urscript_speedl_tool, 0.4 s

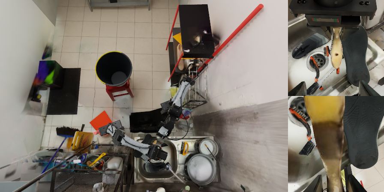R 60 1226 -153, 0 100 -4, -78 3 62, 26. L 127 1158 -52, -40 58 -71, -85 7 53, 53. Camera 1382, 0 98 22, 100 0 0

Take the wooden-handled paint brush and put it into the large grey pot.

speedl(in_tool([0.002, 0.002, 0.001, 0.00, 0.00, 0.00]), a=5) # right
rq_move(198) # right
speedl(in_tool([0.000, 0.000, 0.000, 0.00, 0.00, 0.00]), a=5) # left
rq_move(122) # left
